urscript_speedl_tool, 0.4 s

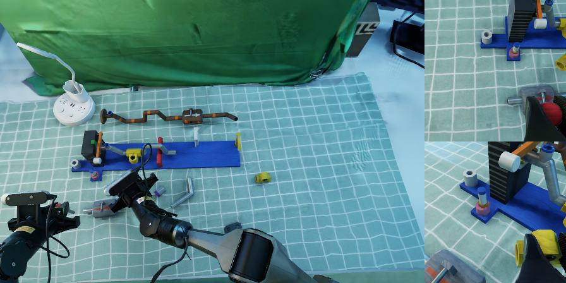R -241 823 269, -56 49 66, 77 0 64, 24. L -355 711 163, -2 77 64, 100 0 3, 18. Camera 902, 1 90 43, 100 -2 0

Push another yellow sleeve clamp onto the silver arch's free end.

speedl(in_tool([0.120, 0.008, -0.157, 0.30, 0.22, -0.68]), a=5) # right
rq_move(228) # right
speedl(in_tool([0.179, 0.086, -0.022, -0.27, 0.05, -0.48]), a=5) # left
rq_move(249) # left
